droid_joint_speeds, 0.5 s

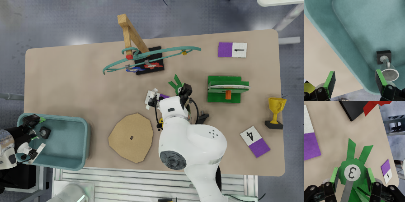R joints 37 -1 -15 -138 -62 163 16, 548 -180 86, 61 -1 -79, 71 -44 55, 58. L joints -32 -42 28 -155 27 127 102, 396 403 149, 21 3 -98, -83 54 -17, 78. Camera 467 -210 860, 5 19 -98, 1 -98 -19

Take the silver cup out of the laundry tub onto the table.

[0.00, 0.01, 0.01, 0.03, -0.13, -0.01, -0.18, 0.80, 0.09, -0.02, 0.13, 0.09, -0.07, -0.28, 0.12, 0.10]
